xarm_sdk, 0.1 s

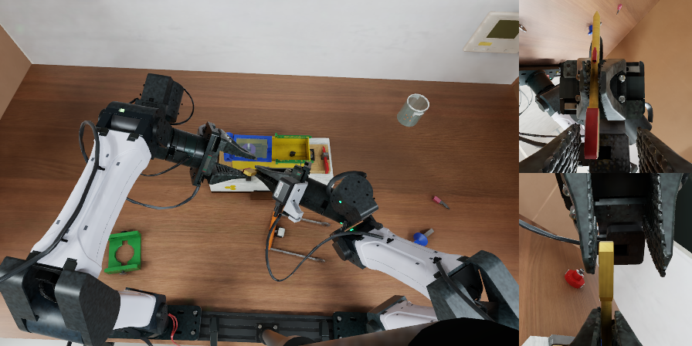R 266 28 252, 38 92 8, 68 -33 65, 6. L 260 58 290, -1 -90 -44, 66 -34 67, 34. Camera -32 33 836, 45 0 -89, 3 -100 2
right.set_servo_cartesian([266.4, 28.3, 252.4, 82.9, -49.2, 163.2])
right.set_gripper_position(54)
left.set_servo_cartesian([260.2, 57.9, 290.1, 123.2, 36.3, 20.4])
left.set_gripper_position(326)

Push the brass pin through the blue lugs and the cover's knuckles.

right.set_servo_cartesian([266.5, 28.3, 252.3, 83.1, -49.3, 163.1])
right.set_gripper_position(0)
left.set_servo_cartesian([253.4, 54.0, 279.4, 125.2, 37.4, 22.1])
left.set_gripper_position(328)
